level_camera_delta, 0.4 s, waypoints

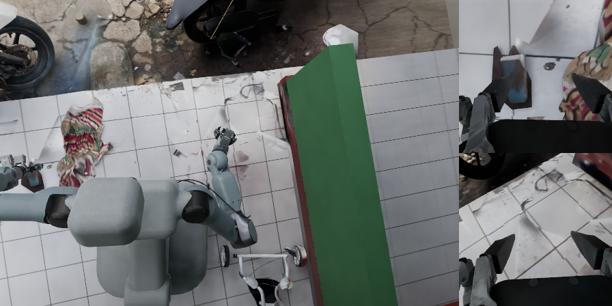R 198 1448 185, 27 76 59, 91 0 -41, 81. L -842 1567 -20, -10 99 14, 97 6 22, 81. Camera 1683, 14 99 4, 99 -14 0

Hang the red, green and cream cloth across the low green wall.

R500500500500500500499 L622495607496513508501
